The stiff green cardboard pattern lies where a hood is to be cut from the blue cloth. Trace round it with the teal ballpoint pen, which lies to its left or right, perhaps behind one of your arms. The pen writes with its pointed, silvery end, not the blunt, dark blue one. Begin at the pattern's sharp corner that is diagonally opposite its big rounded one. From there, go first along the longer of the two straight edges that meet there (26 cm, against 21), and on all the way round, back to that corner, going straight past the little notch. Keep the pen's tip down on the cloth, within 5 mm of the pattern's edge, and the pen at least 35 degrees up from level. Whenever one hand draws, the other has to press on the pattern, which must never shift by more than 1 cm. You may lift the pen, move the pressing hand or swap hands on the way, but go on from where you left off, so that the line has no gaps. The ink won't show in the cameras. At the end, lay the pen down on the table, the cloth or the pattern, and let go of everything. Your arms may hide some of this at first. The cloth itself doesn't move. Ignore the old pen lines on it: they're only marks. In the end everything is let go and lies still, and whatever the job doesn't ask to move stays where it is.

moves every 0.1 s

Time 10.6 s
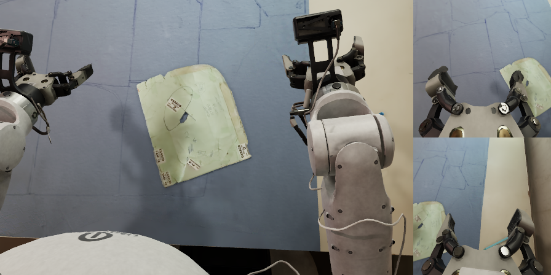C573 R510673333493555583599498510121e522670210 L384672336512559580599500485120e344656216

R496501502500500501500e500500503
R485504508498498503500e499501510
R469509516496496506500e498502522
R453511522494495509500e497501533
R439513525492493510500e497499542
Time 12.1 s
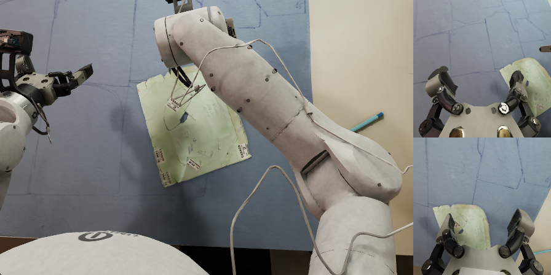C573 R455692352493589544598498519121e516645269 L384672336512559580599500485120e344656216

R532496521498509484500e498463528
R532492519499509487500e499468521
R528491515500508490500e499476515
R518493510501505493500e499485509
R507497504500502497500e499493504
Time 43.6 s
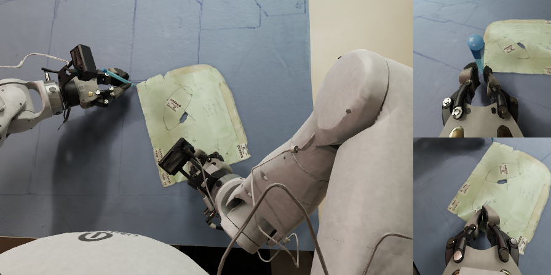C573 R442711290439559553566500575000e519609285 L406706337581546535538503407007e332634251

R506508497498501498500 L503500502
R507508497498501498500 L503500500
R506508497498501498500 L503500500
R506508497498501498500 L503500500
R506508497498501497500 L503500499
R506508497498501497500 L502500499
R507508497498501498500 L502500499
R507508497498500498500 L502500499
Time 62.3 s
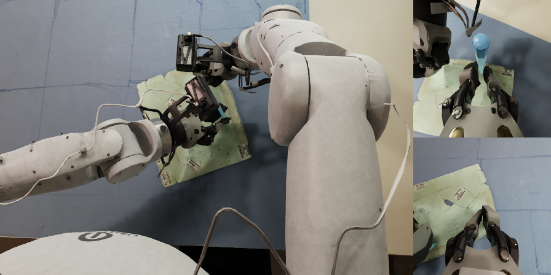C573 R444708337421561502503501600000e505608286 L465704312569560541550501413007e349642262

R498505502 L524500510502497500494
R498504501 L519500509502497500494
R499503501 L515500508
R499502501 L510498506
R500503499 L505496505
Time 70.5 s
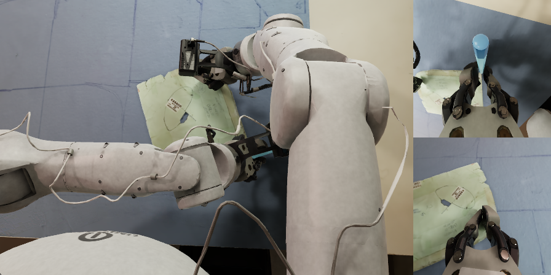C573 R443711337419559505505498600000e505611286 L481708291536589527530516406007e380642274

R505512490498499497500 L497502497
R505512490498499497500 L494502495499501500494
R505512490497499497500 L490501494
R505512490497499497500 L488501495
R505512490498498497500 L486502495499502500494
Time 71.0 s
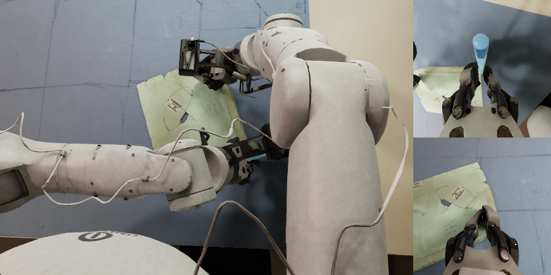C573 R443711337419559505505499600000e505611286 L478708290537589526528516405007e376642273

R505512490498499497500 L485502494
R505512490498499498500 L484502494500502500494
R505512490498499498500 L484502493
R505512490498499497500 L483502494499502501494
R504512490498499497500 L483502494
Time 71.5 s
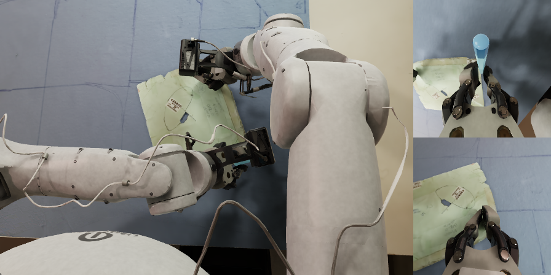C573 R443711337419559505505498600000e505611286 L471708287538589525525515405007e369641273

R505512490498499497500 L483501494499501500494
R505512490498499497500 L483501494499502500494
R505512490498499497500 L483502494
R505512490498499497500 L484502494498502500494
R505512490498499497500 L484501493
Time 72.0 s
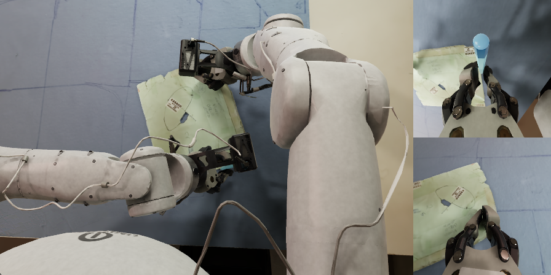C573 R443711337419559505505498600000e505611286 L463708285539589522523514404007e361639271

R505512490498499497500 L483502493
R505512490498499497500 L483501493499502500494
R505512490498499497500 L483501493
R505512490497499497500 L483502494499502500494e482500491
R505512490497499497500 L484502493e483500491
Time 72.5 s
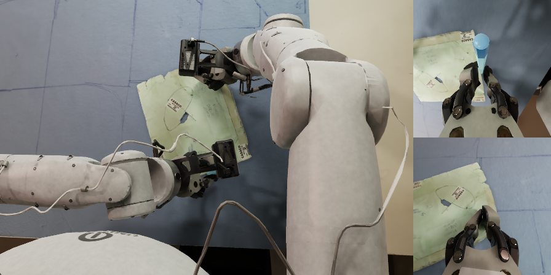C573 R443711337419559505505499600000e505611286 L456708282540589520520513403007e353638268

R505512490498499497500 L484501493498501500494
R505512490498499497500 L483502493
R505512490498499497500 L483502494499502500494
R505512490498499497500 L483502493
R505512490498499497500 L483502493
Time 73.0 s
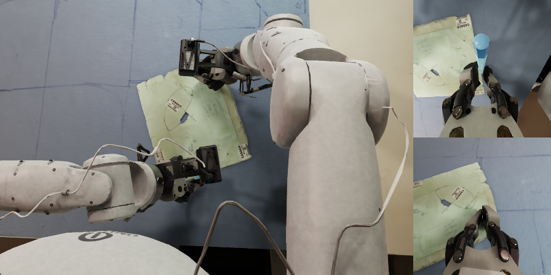C573 R443711337419559505505498600000e505611286 L449708280541589518518512402007e345635265

R505512490498499497500 L483502493499502501494
R505512490498499497500 L483502493
R505512490498499497500 L482502494
R505512490498499497500 L482501494499501500494
R505512490498499498500 L482502494
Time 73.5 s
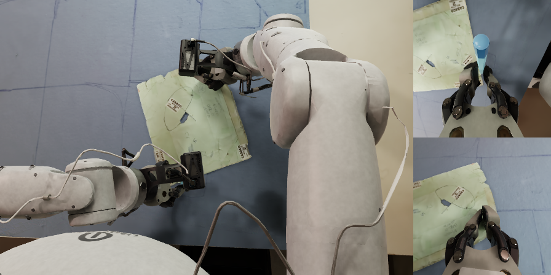C573 R443711337419559505505498600000e505611286 L441708277542589517515511402007e339632262

R505512490498499498500 L483502494498502500494
R504512490498498497500 L484502493
R504512490498498497500 L488502495
R505512490498499497500 L490502496
R505512491498499497500 L491502495499501500494
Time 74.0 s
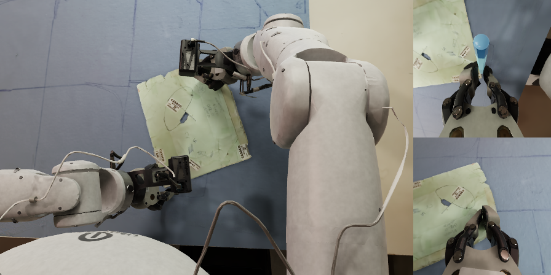C573 R443711337419559505504498600000e505611286 L436708275543589515513510401007e334629259

R505512490498499497500 L491502495
R505512490497499497500 L492502496
R505512490497499497500 L492502496498501501494
R505512491498499497500 L492502498
R505512491498499497500 L492502501e494500493
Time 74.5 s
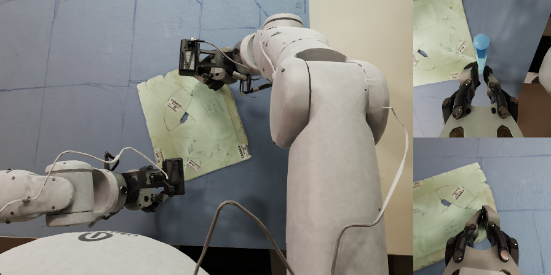C573 R443711337419559504505499600000e505611286 L433708274543589513511509401007e331628257

R505512490498499497500 L494502501e496501494
R505512490498499497500 L496502501
R505512490498499497500 L497502500
R505512490498499498500 L497502500
R505512490498499498500 L497502500
R504512490498499497500 L497502500
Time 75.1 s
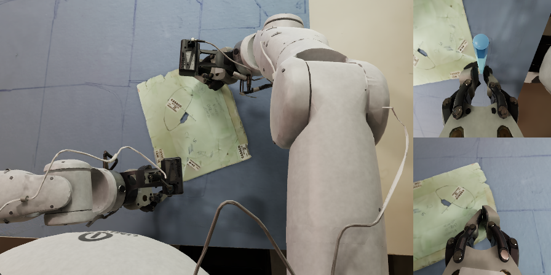C573 R443711337419559505505499600000e505611286 L433708274543589513511508401007e331628256

R504512490498499497500 L497502500
R505512490498499497500 L497502500
R505512490498499497500 L497495500
R505512490498499497500 L497488500
R502502497498499497500 L492485506502501503494
R499491504498499497500 L486486511504503506494
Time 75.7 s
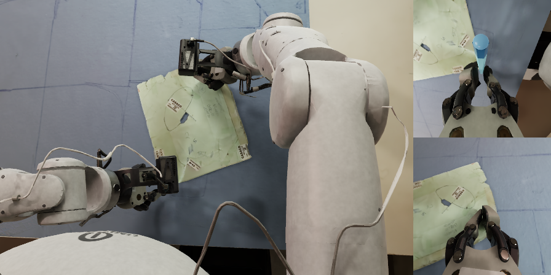C573 R444711337420561503504500600000e505610286 L429706275538591513511510401007e329626256

R500485504 L477491516504505510494
R499480505 L473493518504506512494
R499484502 L476495518504505511494
R500480507 L475497518503505510494
R501475511 L472499518503506512494
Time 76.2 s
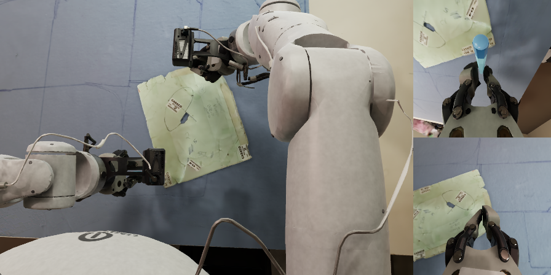C573 R443703338421562502503501600000e505604287 L416704282522596515500515401007e328621258

R501474513 L473499518503505511494
R501481513500500500518 L475500517502506511494
R501487513500500500518 L471501518502506512494
R500490514501500501515 L475500517502505511494
R499495507500500501522 L474501517501505511494
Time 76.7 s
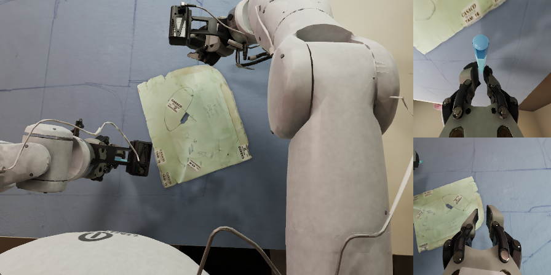C573 R444694345421561502503501600020e505601287 L399704291500599517485516402007e328617260

R499498502500500500519 L472502518500506512494
R499500500500500500513 L475502517501506511494
R498500500500500500521 L476503517500506511494
R498500500500500500519 L473505517500506512494
R499500500500500500512 L475504516500505511494
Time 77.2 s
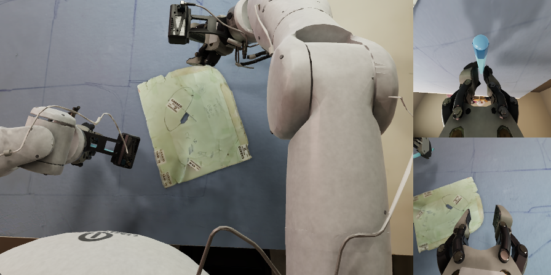C573 R444694345421561502503501600052e505601287 L384706299481597517472511405007e329615262

R499500500500500500521 L477505514499505510494
R499500500500500500519 L480506514499505509494e507492512
R500500500500500500513 L482506513500504509494e508491512
L486504511500504507494
L491502507499503504494
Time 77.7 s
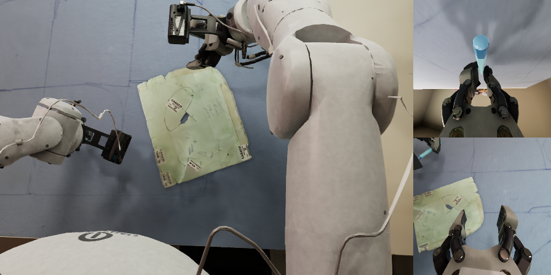C573 R444694345421561502503501600072e505601287 L374709304468593517465505407007e331613266

L494504505499502503494
L497505504500502503494e509493511
L497506503500502503494e510492512
L497504504499502503494
L497504503499501503494
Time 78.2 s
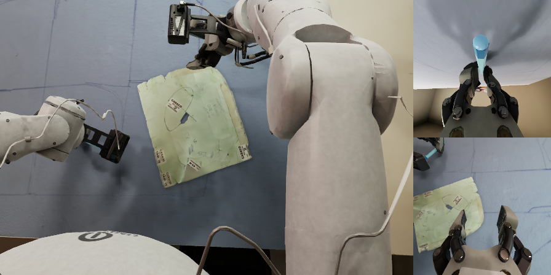C573 R444694345421561502503501600072e505601287 L371711306462591517462502407007e334611269

L498504503499501503494
L499503501e507494508
L501504500e506492508
L502502501
L503501501
